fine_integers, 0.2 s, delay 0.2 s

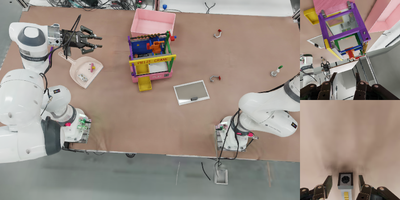R 151 -817 23, -1 49 -87, -100 -3 0, 50. L 331 296 401, 25 -87 -43, 95 13 30, 33. Camera -207 10 1090, 32 1 -95, 5 -100 1
15103,-81664,2285,-19675,19090,5102,5016,33077,29597,40150,15035,14258,-5986,3337

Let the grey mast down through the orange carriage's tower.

14977,-81418,2043,-19773,18970,5044,4967,33096,29583,40154,15036,14256,-5984,3379
